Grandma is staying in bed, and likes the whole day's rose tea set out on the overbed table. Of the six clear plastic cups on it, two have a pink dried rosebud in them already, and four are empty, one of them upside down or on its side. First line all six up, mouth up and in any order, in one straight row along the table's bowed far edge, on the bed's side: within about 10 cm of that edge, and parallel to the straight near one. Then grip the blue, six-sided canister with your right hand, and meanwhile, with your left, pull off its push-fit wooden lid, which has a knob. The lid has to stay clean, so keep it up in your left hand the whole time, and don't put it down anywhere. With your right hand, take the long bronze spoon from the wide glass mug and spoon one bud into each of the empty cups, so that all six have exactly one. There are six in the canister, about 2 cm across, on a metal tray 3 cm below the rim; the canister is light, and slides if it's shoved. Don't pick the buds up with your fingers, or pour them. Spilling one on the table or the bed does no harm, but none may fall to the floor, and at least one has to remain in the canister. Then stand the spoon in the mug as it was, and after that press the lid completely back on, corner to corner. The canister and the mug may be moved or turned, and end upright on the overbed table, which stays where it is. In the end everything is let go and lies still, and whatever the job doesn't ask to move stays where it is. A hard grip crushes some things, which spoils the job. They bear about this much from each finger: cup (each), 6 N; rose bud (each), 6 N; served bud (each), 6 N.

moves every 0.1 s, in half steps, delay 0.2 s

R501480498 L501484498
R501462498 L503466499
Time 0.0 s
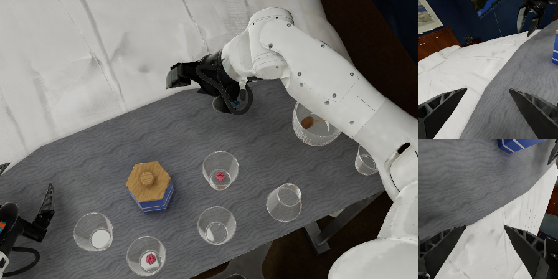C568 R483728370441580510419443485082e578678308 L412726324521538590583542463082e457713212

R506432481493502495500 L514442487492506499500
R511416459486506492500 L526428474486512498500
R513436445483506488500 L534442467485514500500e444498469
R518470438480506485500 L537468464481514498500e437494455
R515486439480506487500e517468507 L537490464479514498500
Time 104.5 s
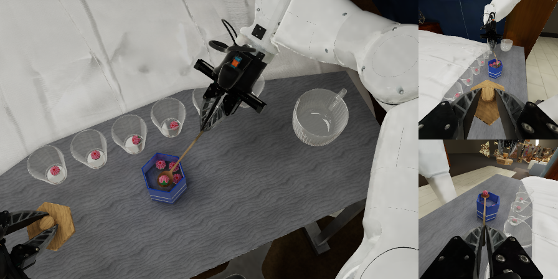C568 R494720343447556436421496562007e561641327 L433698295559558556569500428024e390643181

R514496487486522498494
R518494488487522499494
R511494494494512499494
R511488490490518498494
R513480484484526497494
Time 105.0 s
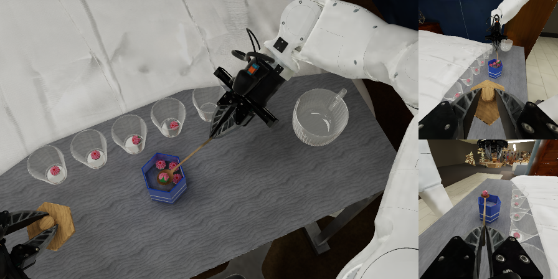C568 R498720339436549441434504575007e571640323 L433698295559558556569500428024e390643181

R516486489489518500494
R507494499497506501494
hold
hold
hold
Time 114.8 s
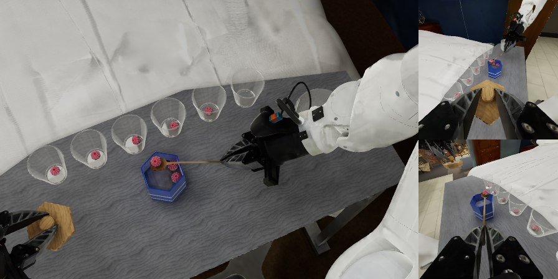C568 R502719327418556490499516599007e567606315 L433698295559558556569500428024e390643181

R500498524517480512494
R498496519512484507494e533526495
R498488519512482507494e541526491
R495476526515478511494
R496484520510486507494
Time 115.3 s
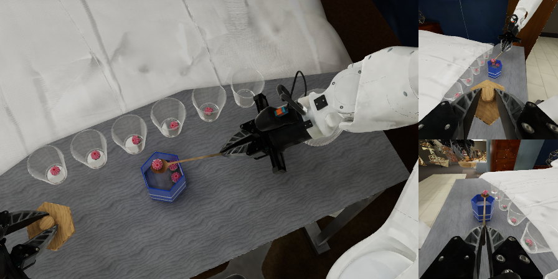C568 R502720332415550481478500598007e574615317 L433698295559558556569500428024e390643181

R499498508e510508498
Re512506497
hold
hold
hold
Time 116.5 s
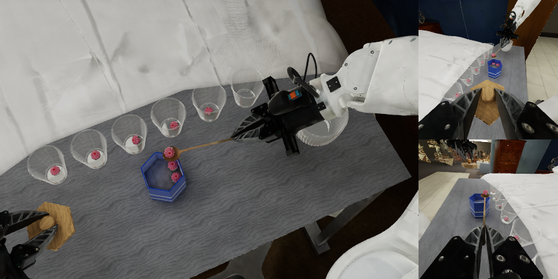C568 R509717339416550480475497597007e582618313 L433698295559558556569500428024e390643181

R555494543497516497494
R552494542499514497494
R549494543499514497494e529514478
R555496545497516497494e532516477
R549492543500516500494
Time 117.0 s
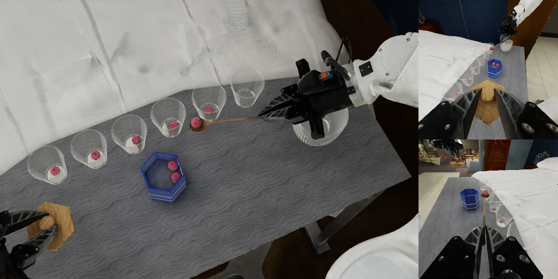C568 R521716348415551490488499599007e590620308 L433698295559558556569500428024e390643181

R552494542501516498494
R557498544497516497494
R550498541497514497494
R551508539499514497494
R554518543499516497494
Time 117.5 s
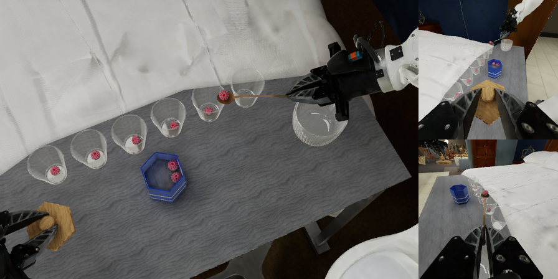C568 R535715359415553500500502600007e594623305 L433698295559558556569500428024e390643181

R545518532497512497494
R524512519496508485494
R511504516496506474494
R494488513499502467494
R485482509499498462494e470434500
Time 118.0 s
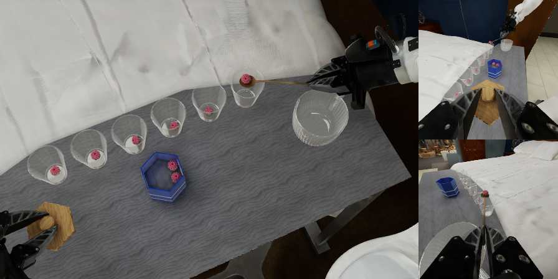C568 R544718366421560507511504599007e594624305 L433698295559558556569500428024e390643181

R481474505497496462494e462432501
R480468507499498462494
R482468505500498461494
R481468503498498460494
R481468505497498462494
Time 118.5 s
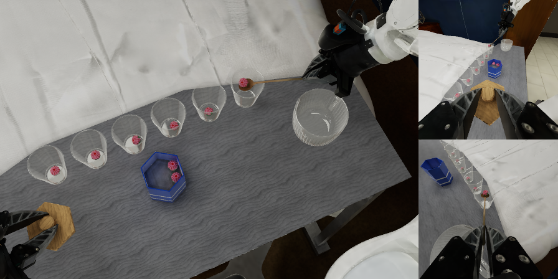C568 R542715367445583504513504599007e584609307 L433698295559558556569500428024e390643181

R481466505499496462494
R479470504497498462494
R474472504497498462494
R467476505498496460494
R465480507496496459494
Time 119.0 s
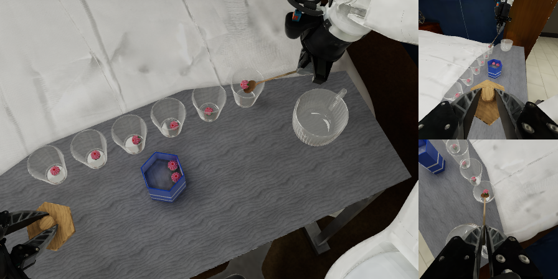C568 R537707368480598500514503599007e564596308 L433698295559558556569500428024e390643181

R463482506496498463494e411496514
R465484507497498466494e419502511
R486476503500498489494
R508468501503498512494
R537452494503502528494
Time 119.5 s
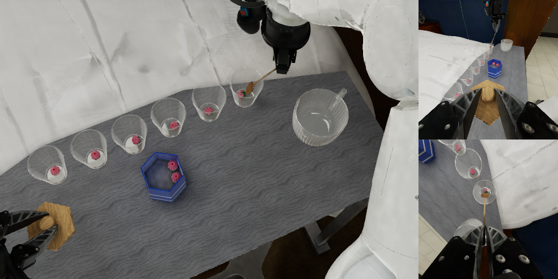C568 R530702369507600497513502599007e550592309 L433698295559558556569500428024e390643181

R547442492504502537494
R556460481505506528494
R562482468505510519494
R557492464503510514494e582498450
R556496465503510512494e576502450
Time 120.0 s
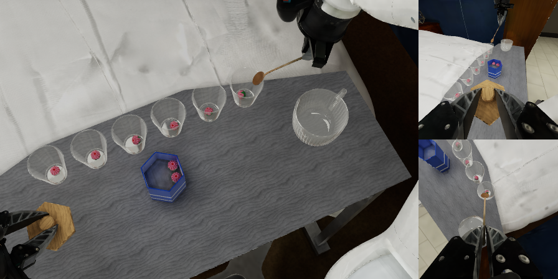C568 R540693365486599500515502599007e564588301 L433698295559558556569500428024e390643181

R555502463503510512494
R559504460503510512494
R536500476503508508494
R530500480502506505494
R534502477502506505494
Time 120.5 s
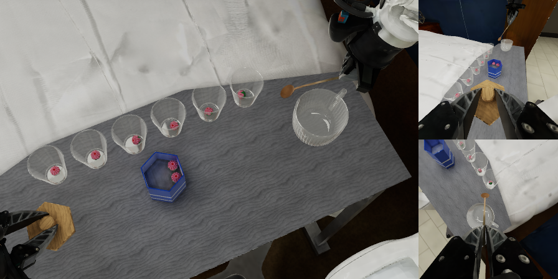C568 R555694355477597503524502597007e580588289 L433698295559558556569500428024e390643181

R538504477502506505494
R529500482502504505494
R523500486501504503494
R513500490
R510500491501502503494
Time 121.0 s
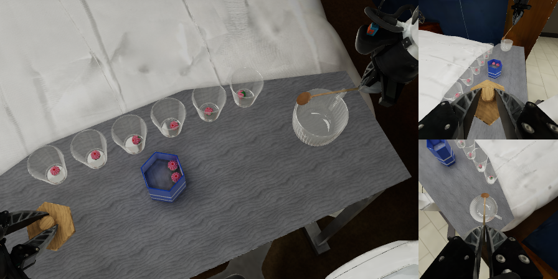C568 R563695351473596505527502596007e584588283 L433698295559558556569500428024e390643181

R512500492
R514500493501502503494
R511500494
R511502494501502503494
R509502493
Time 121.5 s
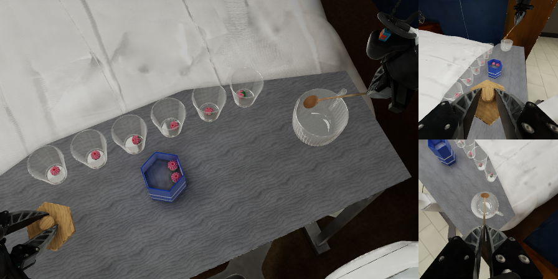C568 R566695349472596506529502596007e586588281 L433698295559558556569500428024e390643181

R507502494
R503500497
hold
hold
hold
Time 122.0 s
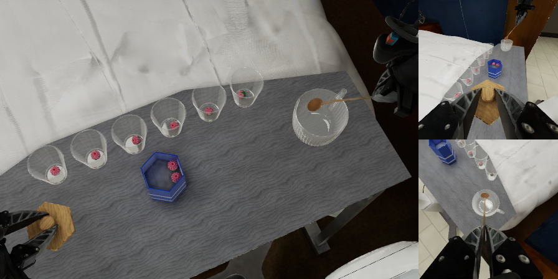C568 R567695347471595506530503595007e587588280 L433698295559558556569500428024e390643182

R501518503 L515504511
R501536503 L532508522
R499550497 L553514529501500498490
R498554495 L559518534
R498554495 L562520533
R497550497 L561518535498500499490
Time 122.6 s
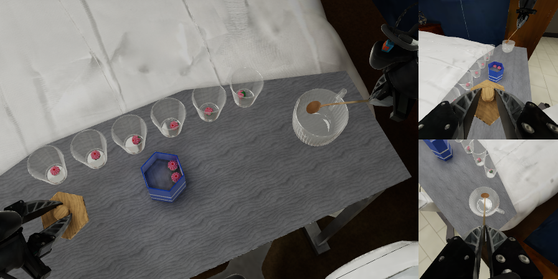C568 R568702348471596507530501596007e588591282 L439700301558557558570501429024e387643188

R497546497 L561518535
R498546499498502499494 L563518536
R500530500 L543514523
R500520500 L541514522500498500490
R500518500 L549518534
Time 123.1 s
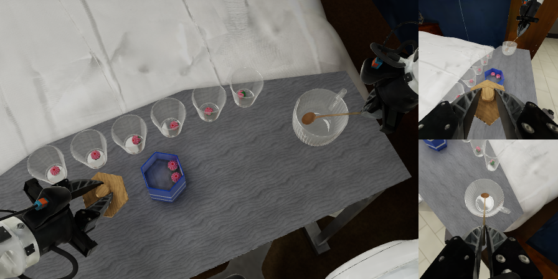C568 R567713347472596507530502595007e590596288 L453704310558557558570500429024e382646205

R500520500 L564520534
R500514500 L541514522e501526548
R500506500500500500526 L538516523e504530545
R500502500500500500526 L546520535
R500500500500500500519 L548520529
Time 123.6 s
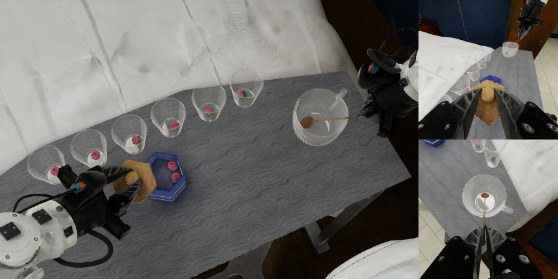C568 R567717347472596506530503595010e591598289 L464708318557557558571500430024e381650219

R504486500 L539518526
R510470498 L534520523
R517448501500500500540 L522512514
R523436501502500501540 L507506503
R521452507503500499537
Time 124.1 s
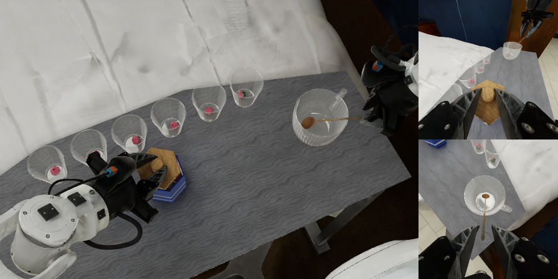C568 R569713347471596506530503595038e591596288 L474712324558557558571500430024e383655232

R522462509503502499517
R523464508500502500506
R524464510
R518470510
R515476506
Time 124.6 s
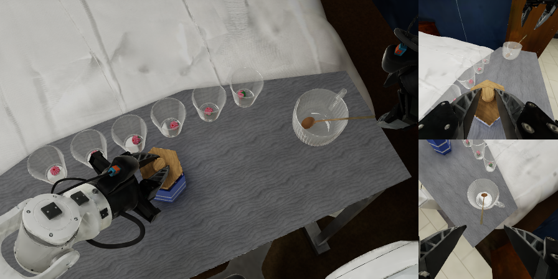C568 R574702348472596506530503595081e589591283 L475713325558557558571500430024e383656233

R509486504
R507488503
R507488503
R508486506
R507488503
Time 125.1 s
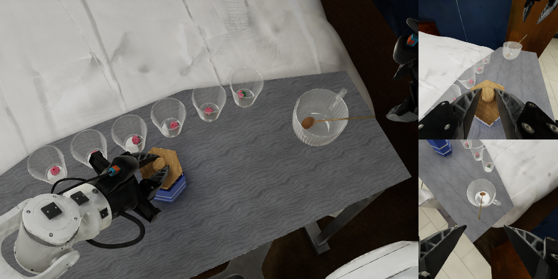C568 R577698349472596506530503595081e588590282 L475713325558557558571500430024e383656233

R507488503
R507488503
R505492504
R501496503
hold
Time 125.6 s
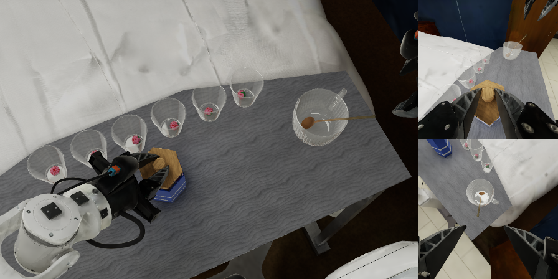C568 R578695349472596506530503595081e588590281 L475713325558557558571500430024e383656233

hold
L502506501498498499490
L502514501
L503518499
L500518500
L502510501
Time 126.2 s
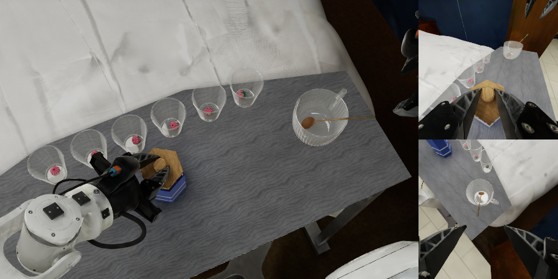C568 R578695349472596506530503595081e588590281 L475714325557557558572500430024e383656233

L501508498
L499512497497500501490
L497512497
L495516496
L494520493497500503490
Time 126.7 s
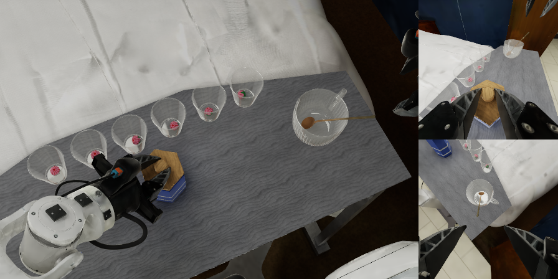C568 R578695349472596506530503595081e588590281 L475716325557557559572500430024e384657234

L494518493
L495514496
L495514496
L495514496
L495514496
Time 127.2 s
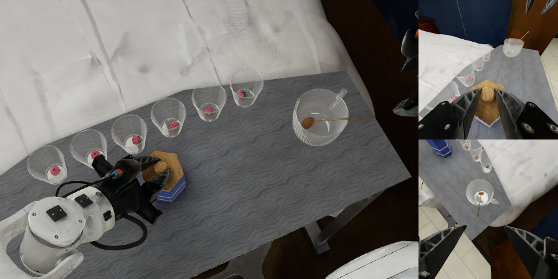C568 R578695350472596506530503595081e588590281 L475717325557557558571500430024e384658234

L495514496
L496514494
L496514494
L495514496
L495514496
L496514494
L496514494
L496514494
L496514494
L497508497
L499504497
L499504497497500501514
L499504497498500499509
L499504497498500499508
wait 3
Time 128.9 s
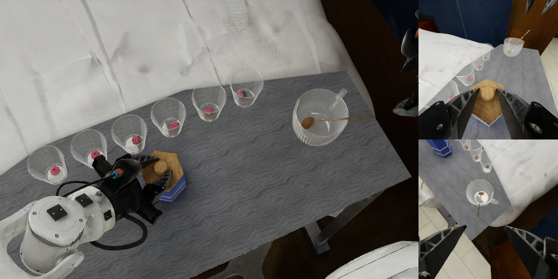C568 R578695350472596506530503595081e588590281 L475718325557558558571499430033e384658234

L496506498
L493512497502500501500
L493516495501500503500
L496516494
L496516494497500503500
L494522493
L494520493
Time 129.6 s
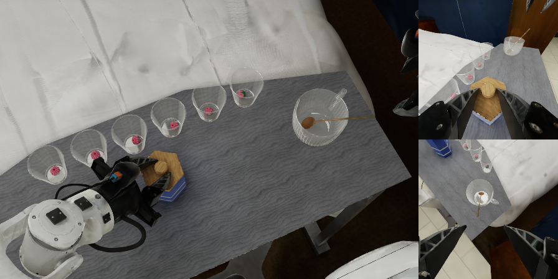C568 R578695350472596506530503595081e588590281 L474719324557558558571500430033e384658233

L494520493
L497506497
L501490498497500501500
L487468486500500500512
L472448473503500499512
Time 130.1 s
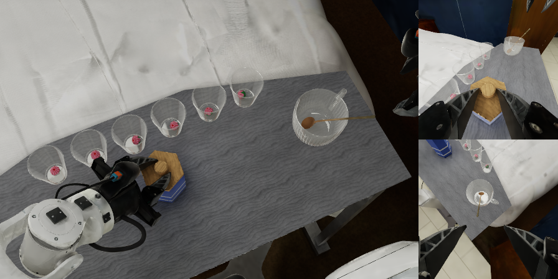C568 R578695350472596506530503595081e588590281 L474719324557558558571500430033e384657232

L455452468503500499540
L449462467502500501538
L448470473502500501525
L446478473502500501507
L438484473e503488427
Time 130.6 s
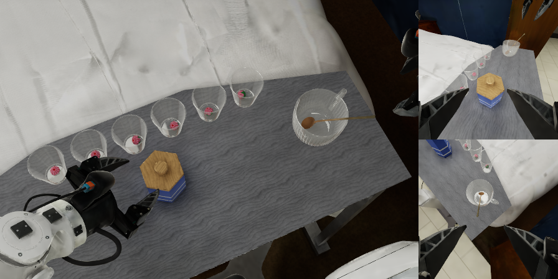C568 R578695350472596506530503595081e588590281 L465710317557558558571499430078e381651219

L434486472
L459490484
L459488484
L447482477
L429480474
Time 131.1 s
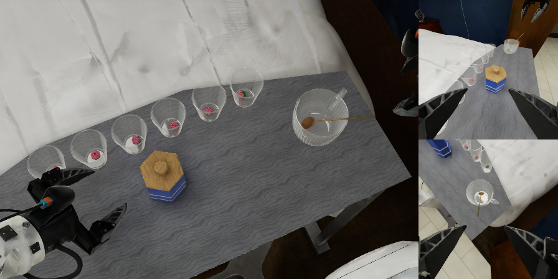C568 R578695350472596506530503595081e588590281 L452707310558558558571500430081e382647204

L456486485
L457464488
L450434479
L455432487
L477446497
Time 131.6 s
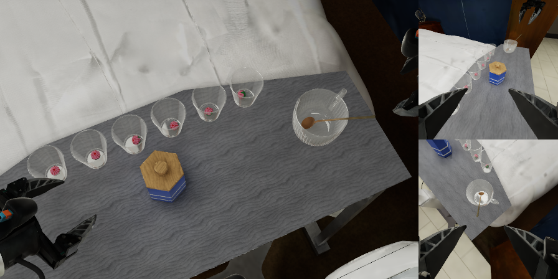C568 R578695350472596506530503595081e588590281 L438699304558558557571499429081e385644192

L494470499
L497488501
hold
hold
hold
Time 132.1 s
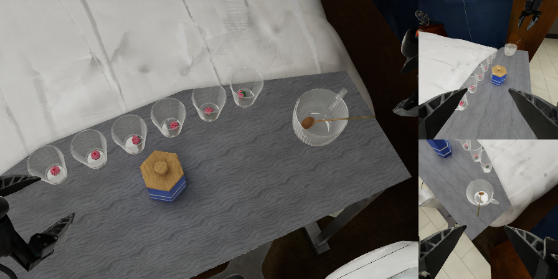C568 R578695350472596506530503595081e588590281 L435692303557558558571500430081e387642187

hold
hold
hold
hold
hold
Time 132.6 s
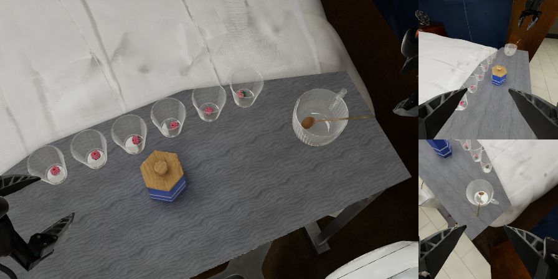C568 R578695350472596506530503595081e588590281 L435692303557558558571500430081e387642187

hold
hold
hold
hold
hold
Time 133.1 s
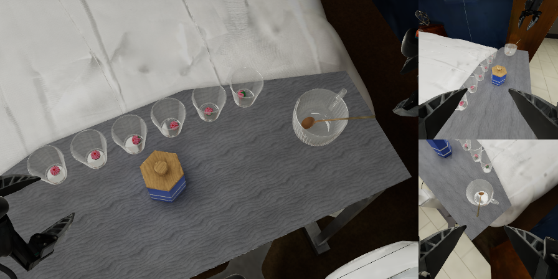C568 R578695350472596506530503595081e588590281 L435692303557558558571500430081e387642187

done
